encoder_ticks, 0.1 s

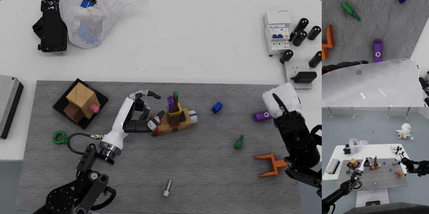R joints 66 -45 -10 83 -98 9 -32, 481 -308 104, 7 7 -100, 97 25 8, 30, tips -56 112 185, -63 167 204, -63 120 151, -83 124 141, -103 129 132. L joints -23 6 -35 -72 53 25 -20, 449 14 217, 25 -91 32, 97 26 0, 33, tips 36 112 188, 38 180 198, 43 127 147, 64 131 139, 85 135 132. Camera 150 3 977, 36 1 -93, 2 -100 0
2804,1536,1936,2997,929,2155,1684,30,-56,112,185,-63,167,204,-63,120,151,-83,124,141,-103,129,132,1789,2118,1654,1232,2653,2332,1819,33,36,112,188,38,180,198,43,127,147,64,131,139,85,135,132

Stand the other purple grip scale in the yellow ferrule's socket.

2820,1608,1925,2893,940,2213,1716,34,-56,113,185,-63,167,204,-63,120,151,-83,124,141,-103,129,132,1802,2199,1658,1155,2673,2355,1851,38,36,112,188,39,180,198,43,127,147,64,131,139,85,135,132
